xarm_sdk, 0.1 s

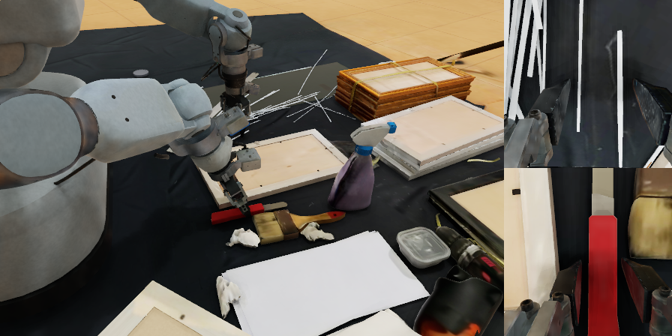R 321 -112 13, 37 2 -93, 8 -100 1, 35. L 389 233 11, 0 0 -100, 46 -89 0, 51. Camera 146 -757 610, 23 78 -59, 96 -28 0
right.set_servo_cartesian([321.1, -112.0, 13.4, 179.5, -22.0, 4.9])
right.set_gripper_position(294)
left.set_servo_cartesian([388.9, 232.7, 11.4, -180.0, -0.1, 27.2])
left.set_gripper_position(430)

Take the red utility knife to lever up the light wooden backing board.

right.set_servo_cartesian([332.4, -110.1, 13.1, 179.9, -21.9, 4.6])
right.set_gripper_position(290)
left.set_servo_cartesian([386.2, 233.1, 8.5, -180.0, 0.2, 27.4])
left.set_gripper_position(426)
